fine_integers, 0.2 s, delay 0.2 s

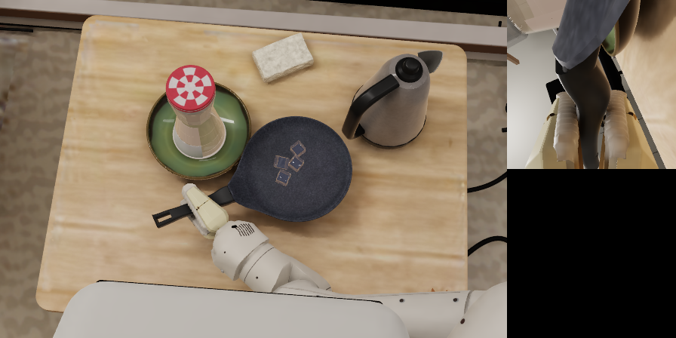R 455 114 95, 65 75 -10, -33 15 -93, 33. Camera 147 -27 1333, 29 2 -96, 7 -100 0
45532,11436,9472,-14468,8561,-2691,3265

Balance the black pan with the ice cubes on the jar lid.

45631,11441,9697,-14439,8522,-2729,0
